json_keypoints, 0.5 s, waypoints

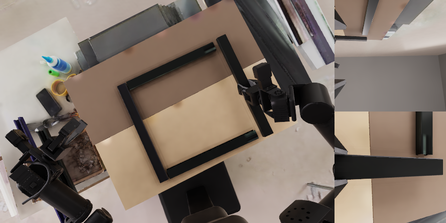R 425 -344 72, 50 3 -87, 7 -100 0, 37. L 487 243 283, 50 -85 -15, 0 -17 99, 73. Camera 396 -24 919, 5 1 -100, -35 -94 -3
{"right": {"points": [365.5, -348.3, 175.8, 423.1, -315.7, 71.7, 427.3, -372.5, 71.8]}, "left": {"points": [426.8, 345.2, 300.8, 486.9, 234.9, 328.9, 487.0, 250.9, 237.0]}}

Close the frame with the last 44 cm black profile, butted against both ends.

{"right": {"points": [364.4, -343.2, 178.0, 423.8, -329.1, 74.2, 425.4, -349.0, 74.3]}, "left": {"points": [426.6, 345.0, 300.8, 486.9, 234.8, 329.1, 486.9, 250.9, 236.9]}}
